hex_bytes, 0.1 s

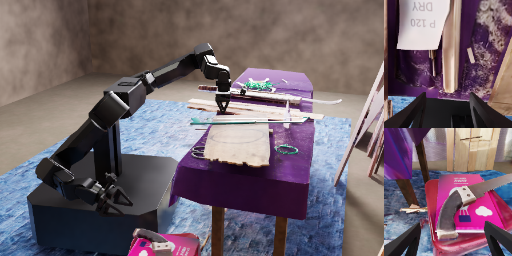R -238 804 1354, 90 37 -24, -25 -1 -97, 74. L 147 607 1915, 2 100 0, -15 0 -99, 52. Base. Camera 661, 0 34 94, 100 0 0

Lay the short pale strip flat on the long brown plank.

80080080080080080040D8008008008008008007C1800800800
